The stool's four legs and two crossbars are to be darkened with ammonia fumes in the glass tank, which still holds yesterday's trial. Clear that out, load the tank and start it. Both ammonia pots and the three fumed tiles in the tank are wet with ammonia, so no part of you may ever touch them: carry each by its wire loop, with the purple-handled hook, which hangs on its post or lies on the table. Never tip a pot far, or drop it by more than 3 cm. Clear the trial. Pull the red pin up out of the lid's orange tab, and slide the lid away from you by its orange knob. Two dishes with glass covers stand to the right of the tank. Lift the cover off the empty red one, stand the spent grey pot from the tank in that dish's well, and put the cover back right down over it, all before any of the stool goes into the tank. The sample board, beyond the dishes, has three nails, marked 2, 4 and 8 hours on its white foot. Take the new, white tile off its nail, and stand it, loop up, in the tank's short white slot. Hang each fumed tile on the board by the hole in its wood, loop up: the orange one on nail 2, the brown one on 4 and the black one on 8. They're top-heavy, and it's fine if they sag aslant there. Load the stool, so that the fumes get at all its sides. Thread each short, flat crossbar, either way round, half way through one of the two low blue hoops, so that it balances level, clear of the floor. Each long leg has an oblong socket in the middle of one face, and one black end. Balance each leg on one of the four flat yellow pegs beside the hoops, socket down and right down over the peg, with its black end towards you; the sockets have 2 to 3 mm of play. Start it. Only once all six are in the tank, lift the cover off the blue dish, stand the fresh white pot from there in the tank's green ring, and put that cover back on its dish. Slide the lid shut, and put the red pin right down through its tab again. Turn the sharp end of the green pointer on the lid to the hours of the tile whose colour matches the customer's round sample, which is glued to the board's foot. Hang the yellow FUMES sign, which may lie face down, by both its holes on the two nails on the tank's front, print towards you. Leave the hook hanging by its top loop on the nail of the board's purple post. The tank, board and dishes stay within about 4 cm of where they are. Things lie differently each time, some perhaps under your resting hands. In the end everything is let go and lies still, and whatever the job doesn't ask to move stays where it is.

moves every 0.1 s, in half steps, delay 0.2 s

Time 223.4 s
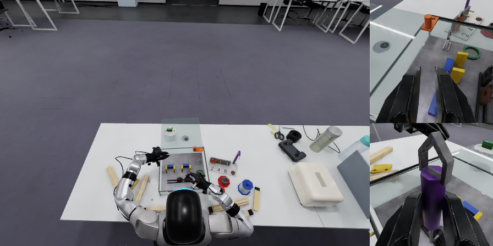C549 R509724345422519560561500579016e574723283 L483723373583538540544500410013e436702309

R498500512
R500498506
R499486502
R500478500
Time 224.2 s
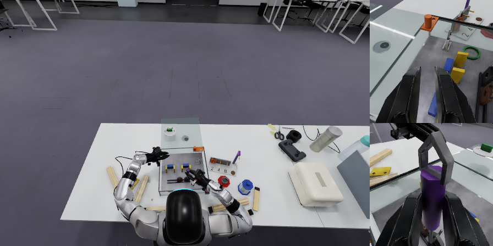C549 R508720347422520559560500580016e574721288 L483723373583538540544500410013e436702309

R503496503
R503496503
R503498503
R503496503
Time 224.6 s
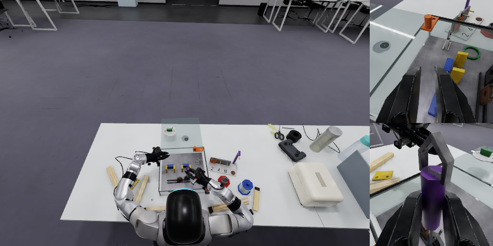C549 R508717347421519559560501580016e575719290 L483723373583538540544500410013e436702309

hold
hold
hold
hold
hold
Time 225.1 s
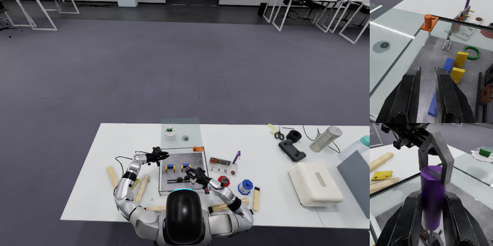C549 R508717347422519559560501580016e576719291 L483723373583538540544500410013e436702309

R500480500
R500460500
R526440506499506502490
R554434514496514502490
R572440520499516502490
R573450523500514503490
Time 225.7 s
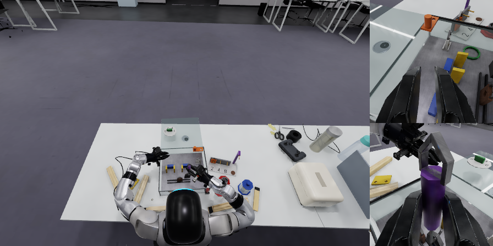C549 R511709348423520561562500578016e577715293 L483723373583538540544500410013e436702309

R571460524500512503490
R576466525500512503490
R580472526500512503490
R582476528500512503490
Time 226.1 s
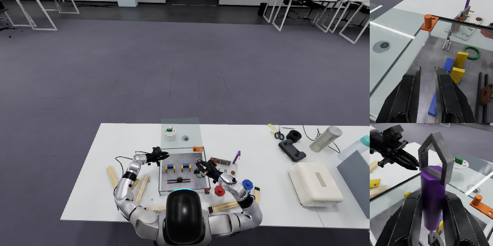C549 R523701351428520567568500573016e582708290 L483723373583538540544500410013e436702309

R585482530502512501490
R587492530503512500490
R586496529503512500490
R586502529504512498490
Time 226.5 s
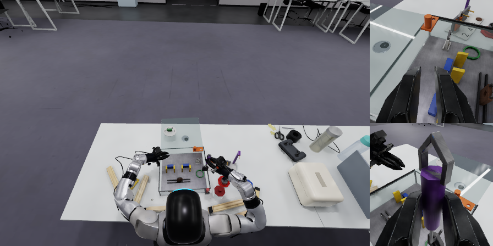C549 R536698355431520570571502570016e583706286 L483723373583538540544500410013e436702309

R584508527503512500490
R583514526501512498490
R581522525501512498490
R581532525501512498490
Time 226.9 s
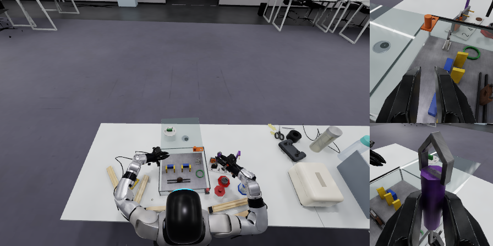C549 R550700359435519574575502566016e584706284 L483723373583538540544500410013e436702309

R577536524501512498490
R567542520501514498490
R554540517501512498490
R542536512501510498490
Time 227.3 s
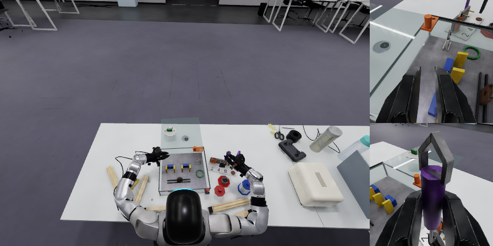C549 R563705364441519578580501560016e584707284 L483723373583538540544500410013e436702309

R536532510500510497490
R528526508500508497490
R517514504
R509512502
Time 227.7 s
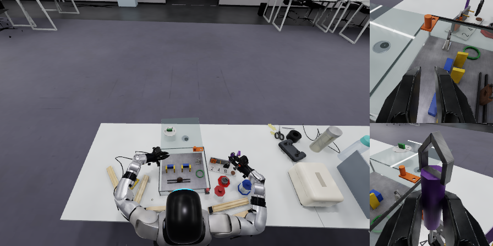C549 R570712366446519582583501555016e583709284 L483723373583538540544500410013e436702309

R504514501
R503516500
R503516500
R503516500
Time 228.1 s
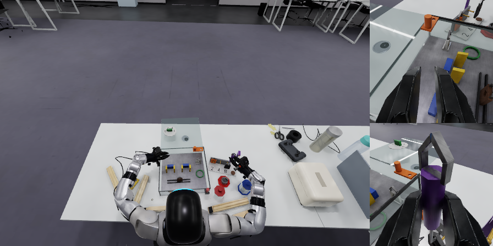C549 R571715366447520582584501554016e582710284 L483723373583538540544500410013e436702309

R503518500
R503512500
R501506498
hold
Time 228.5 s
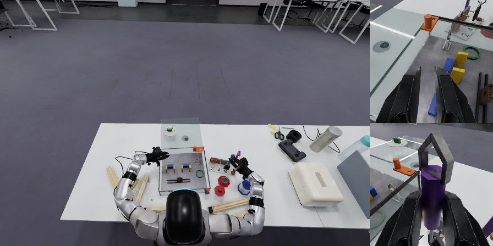C549 R571717366447519583584501554016e581712284 L483723373583538540544500410013e436702309

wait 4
R502498504
R501498508502500501490
R503498518
R505500522
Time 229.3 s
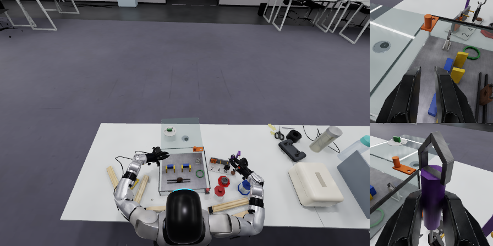C549 R571718366447519583584500554016e581712284 L483723373583538540544500410013e436702309

R506502524
R507506519
R505506515
R504506514
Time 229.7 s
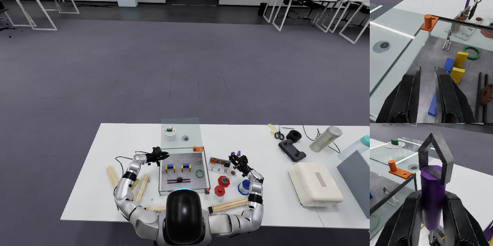C549 R572717370447518583584500554016e581712288 L483723373583538540544500410013e436702309

R502506513
R501506508
R502504504
R499502502
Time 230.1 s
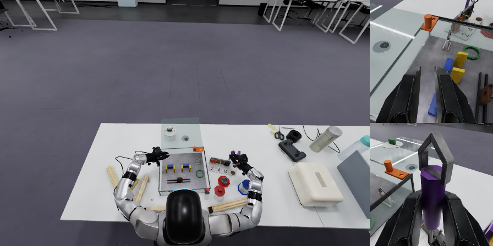C549 R573718372447519583584501554016e580711291 L483723373583538540544500410013e436702309

R499502502
R499502502
R499504502
R499506502
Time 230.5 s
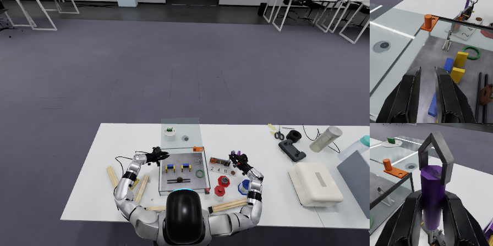C549 R573719373447519583584501554016e580712291 L483723373583538540544500410013e436702309

R499506502
hold
hold
hold
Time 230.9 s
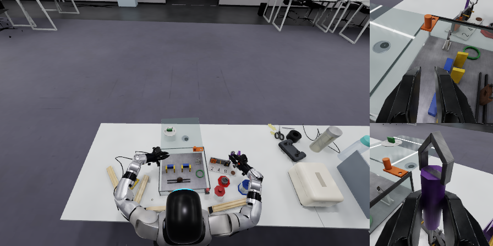C549 R573720373447519583584501554016e580712291 L483723373583538540544500410013e436702309

hold
hold
hold
hold
R500502500
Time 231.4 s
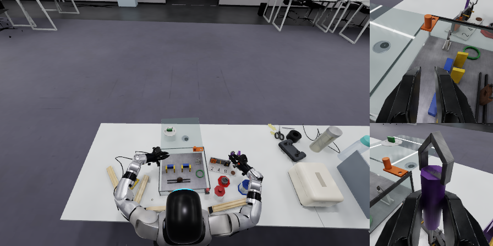C549 R573720373447519583584501554016e580712291 L483723373583538540544500410013e436702309

R501504498
R501506498
R501508498
R501514498
R500510500
R501506498
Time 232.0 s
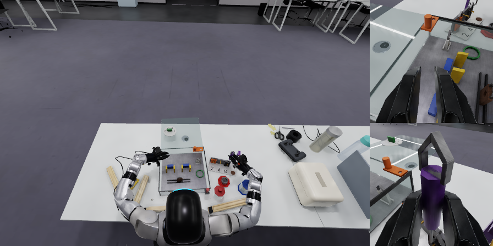C549 R573721373447519583584501554016e580712291 L483723373583538540544500410013e436702309

hold
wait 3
R501504498
hold
R502502501
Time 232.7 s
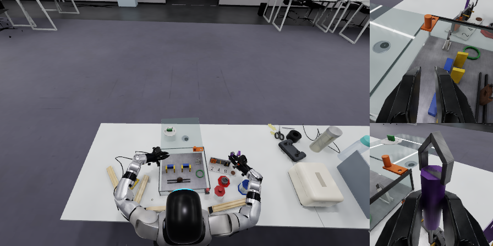C549 R573722373447519583584501554016e579713291 L483723373583538540544500410013e436702309

R502504501
R500504497
R497500492
R496498489
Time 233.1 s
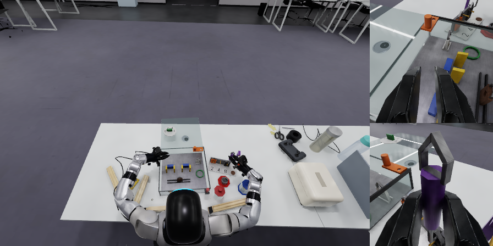C549 R573722372447519583584501554016e579713291 L483723373583538540544500410013e436702309

R495494490
R497492492
R498494490
R499494489
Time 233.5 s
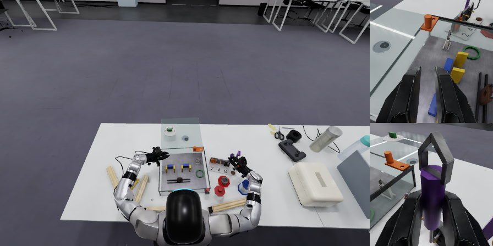C549 R572723370447520582584501554016e580713289 L483723373583538540544500410013e436702309

R498492487
R496492489
R498492487
R499492486
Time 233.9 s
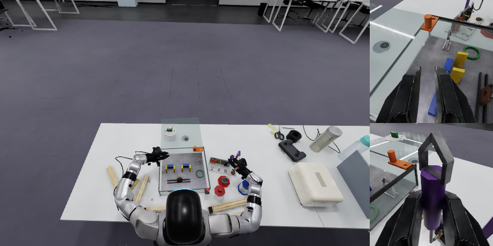C549 R572723368446520582584501554016e580714287 L483723373583538540544500410013e436702309

R499492489
R500490494
R501492498
R503496500
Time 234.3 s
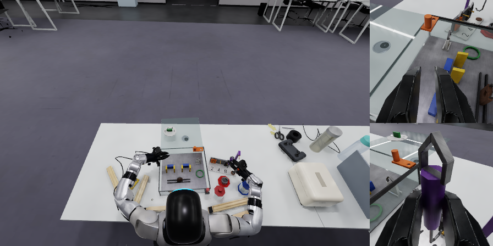C549 R571723366446519582584501555016e580714284 L483723373583538540544500410013e436702309

R503496500
R503496500
hold
hold
hold
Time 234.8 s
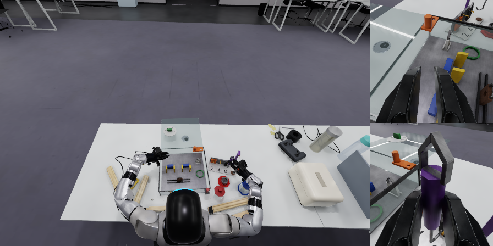C549 R571722366447519582584501554016e580714284 L483723373583538540544500410013e436702309

hold
R500494497
R498488493
R498482490
R496480489
R471472491500492503490
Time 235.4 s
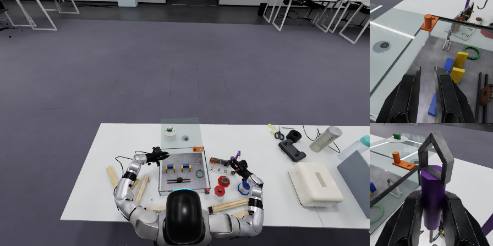C549 R571721365447519582584501554016e581713283 L483723373583538540544500410013e436702309

R444466492500484503490
R428464491499480504490
R423472492499482504490
R419478494499486504490
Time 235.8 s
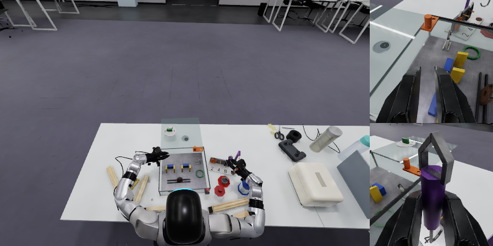C549 R566716363442519579581502559016e582712282 L483723373583538540544500410013e436702309

R414484493497486503490
R439492495497490503490
R440498491497492503490
R433498490499494502490
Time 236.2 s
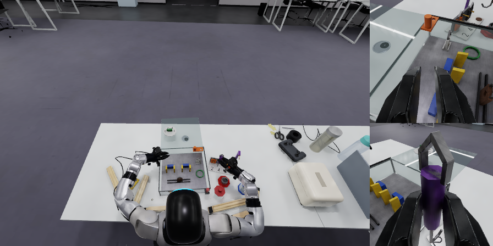C549 R552712362435518574575503566016e582711283 L483723373583538540544500410013e436702309

R417494487499490502490
R438496489499492502490
R439504485497494503490
R435506481497494503490
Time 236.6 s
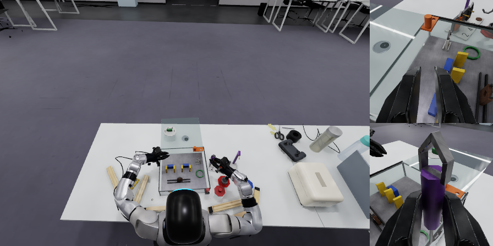C549 R540710361431518571572503569016e581712285 L483723373583538540544500410013e436702309

R419502475500492503490
R442502482500494500490
R442506479500494500490
R436510474497494500490
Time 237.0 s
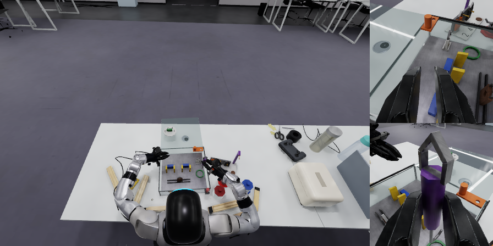C549 R529710357429517568570504572016e579715287 L483723373583538540544500410013e436702309

R421510467499492502490
R443510475497494500490
R444514473498494499490
R438518468498494499490
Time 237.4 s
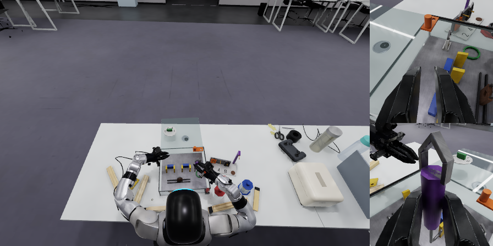C549 R518711353427517566567503574016e577717290 L483723373583538540544500410013e436702309

R424518459500492500490
R444516470
R449522470501494498490
R451528471501494496490
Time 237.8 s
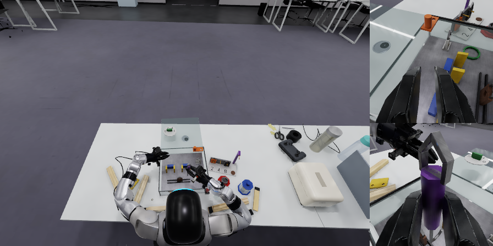C549 R508713348424518563565503576016e573721292 L483723373583538540544500410013e436702309

R449526470503492497490
R457524474503492497490
R469516481
R481518489
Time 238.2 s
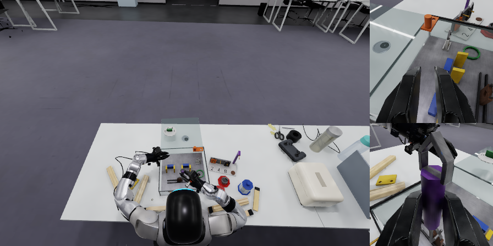C549 R500717343423519561562501578016e570724293 L483723373583538540544500410013e436702309

R488520492
R491520495e505500491
R491518498e505496494
R491516498
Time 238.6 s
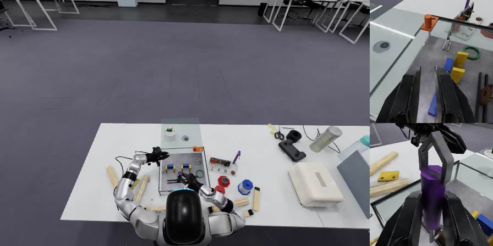C549 R498720341423519560561500579016e569726292 L483723373583538540544500410013e436702309

R493516496
R493516496
R493512496
R493506496
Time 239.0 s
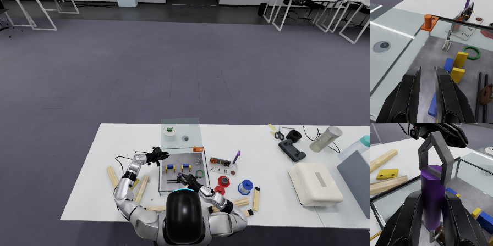C549 R498723341423519560561500579016e570725290 L483723373583538540544500410013e436702309

R493502496
R493500496
R493500496
R491498495
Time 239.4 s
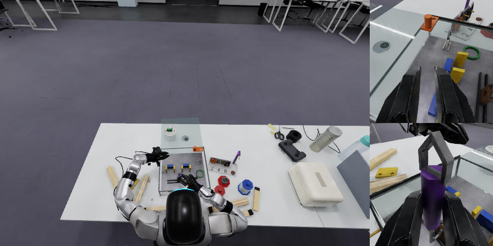C549 R498725342423519560562500579016e570725289 L483723373583538540544500410013e436702309

R494498495
R497498497
hold
hold
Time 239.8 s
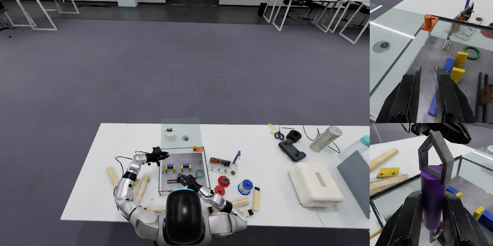C549 R497725341422519560561501579016e570726290 L483723373583538540544500410013e436702309

R499498502
R500496506
R501496511
R501500517
R500502518
R500502518
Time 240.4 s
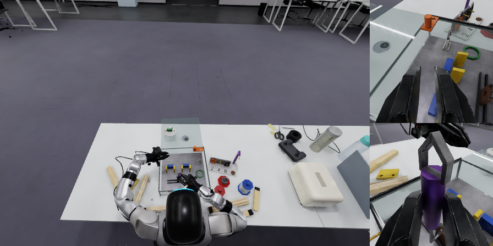C549 R497724342422518560561500580016e569726290 L483723373583538540544500410013e436702309

R500502518
R500502521
R501500514
R502498510
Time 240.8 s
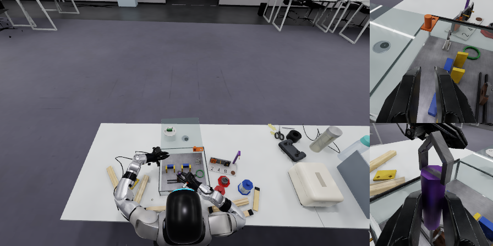C549 R496724345422518560561500580016e569726292 L483723373583538540544500410013e436702309

R502490504e507488514
R503480503e507484519
R503466500
R501454498
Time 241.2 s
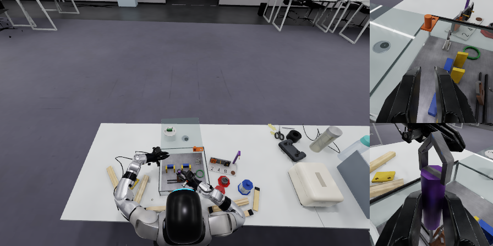C549 R496723346422518560561500580016e568725295 L483723373583538540544500410013e436702309

R503468503
R504488501
R506502502
R505500504
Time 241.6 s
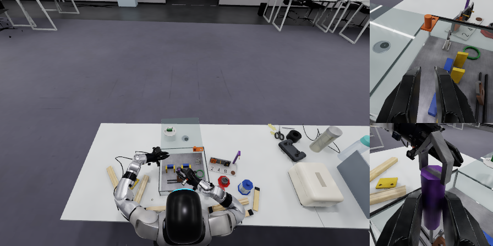C549 R496716346421518559560500580016e569722299 L483723373583538540544500410013e436702309

R505500504
R505500504
R505500504
hold
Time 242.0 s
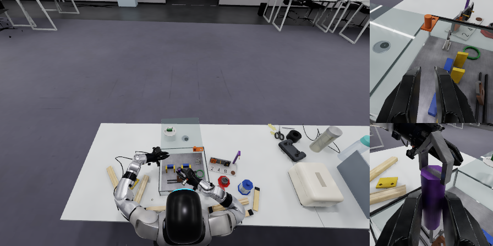C549 R496716346421518559560501580016e569722299 L483723373583538540544500410013e436702309

hold
hold
hold
R489504519484502497490
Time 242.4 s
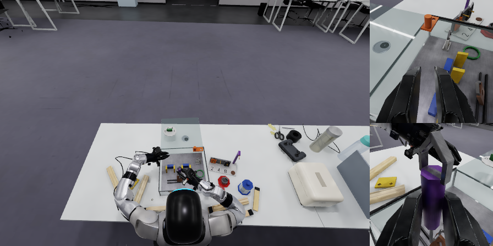C549 R497716346422518560561501579016e568722300 L483723373583538540544500410013e436702309

R480506538469504497490
R475512547457504495490
R481522550451504495490
R495522543451504495490
R510518538451506495490
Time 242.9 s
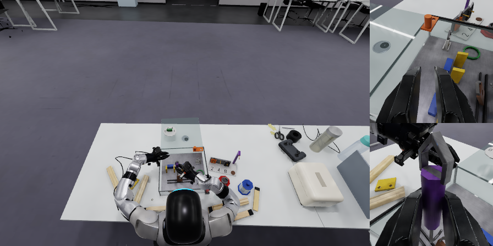C549 R493716353423529557562512577016e563719309 L483723373583538540544500410013e436702309

R519516524453504497490
R521514515454504498490
R515518507469502500490
R506520502486500501490
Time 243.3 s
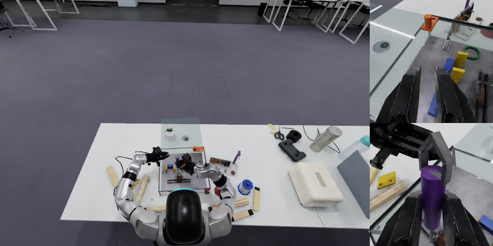C549 R494719359427547549566530569016e560714316 L483723373583538540544500410013e436702309

R500518500e487522494
R497516500e485524493
R499510502
R502510504
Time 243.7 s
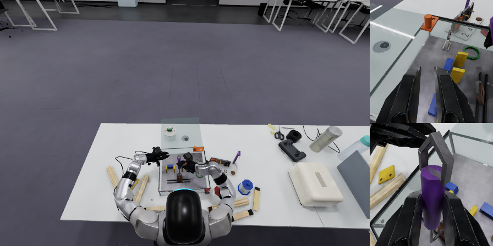C549 R496723360427552544566537565016e559713316 L483723373583538540544500410013e436702309

R498512499
R496508499
R496502499
R496498499
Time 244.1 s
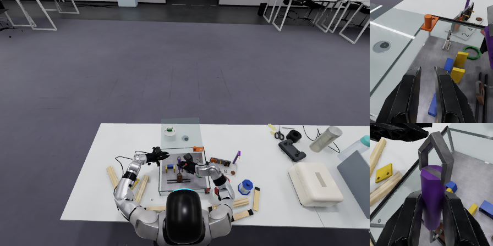C549 R496726360427552545567537565016e558716315 L483723373583538540544500410013e436702309

R496498499
R496498499
R496498499
R496498499
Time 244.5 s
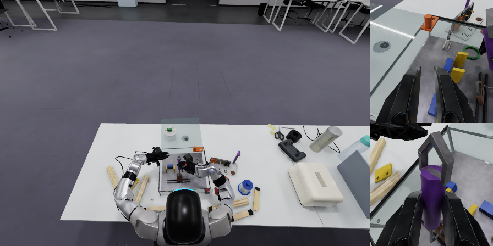C549 R496726360427552545566536565016e558716315 L483723373583538540544500410013e436702309

hold
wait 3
R502500501
R503502505
R502506510
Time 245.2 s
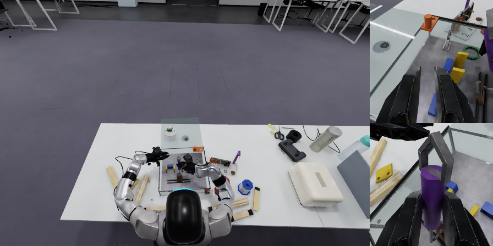C549 R496726360427551545566537566016e558716315 L483723373583538540544500410013e436702309

R503508515
R503508518
R501508517
R501510517
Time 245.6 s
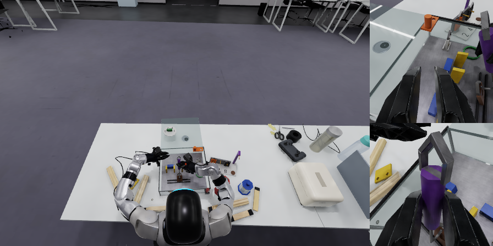C549 R496727361426551545565537566016e558716315 L483723373583538540544500410013e436702309

R500510518
R500504513
R501500508
R501488508
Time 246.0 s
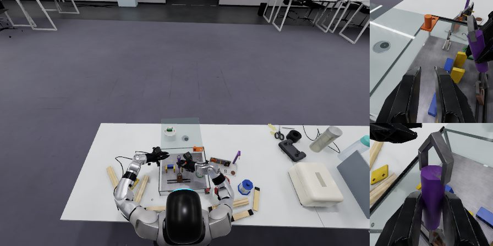C549 R496728364427551545566537566016e558715316 L483723373583538540544500410013e436702309

R500480513
R501478493512500502490
R503478471521500503490
R504474459533500504490
